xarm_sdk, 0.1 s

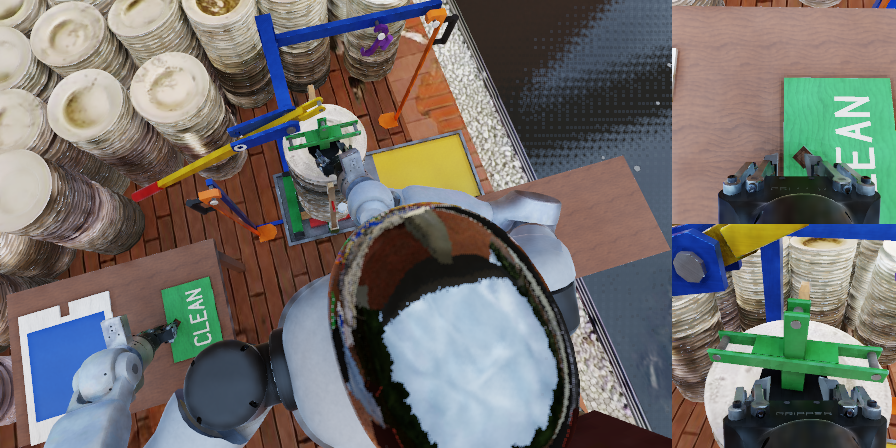R 465 -40 565, 78 10 -62, 12 -99 0, 54. L 138 479 483, 27 0 -96, 0 -100 0, 30. Camera 50 58 1474, 22 -6 -97, -28 -96 0
right.set_servo_cartesian([464.7, -40.5, 565.0, -179.6, -51.5, 6.8])
right.set_gripper_position(443)
left.set_servo_cartesian([138.4, 479.3, 482.9, 179.9, -15.9, 0.0])
left.set_gripper_position(246)

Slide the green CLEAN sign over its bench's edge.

right.set_servo_cartesian([477.3, -40.6, 555.1, -179.5, -51.1, 3.3])
right.set_gripper_position(446)
left.set_servo_cartesian([138.5, 479.4, 483.0, 179.9, -15.9, 0.0])
left.set_gripper_position(0)
